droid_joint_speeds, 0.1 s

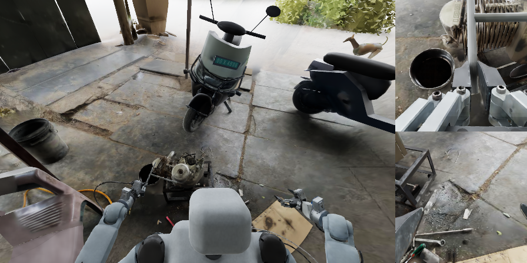R joints -134 52 109 122 52 -33 -51, 297 -457 525, 76 29 -58, 36 -93 1, 101. L joints 131 -35 -86 -128 -61 26 11, 404 382 450, 80 -23 -55, -30 -95 -5, 10. Camera -104 64 1456, 70 -2 -71, -2 -100 1

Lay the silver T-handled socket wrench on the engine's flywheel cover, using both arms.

[0.00, 0.00, 0.00, 0.00, 0.00, 0.00, 0.00, 0.00, 0.37, 0.11, -0.36, -0.29, -0.06, -0.09, 0.15, 1.00]
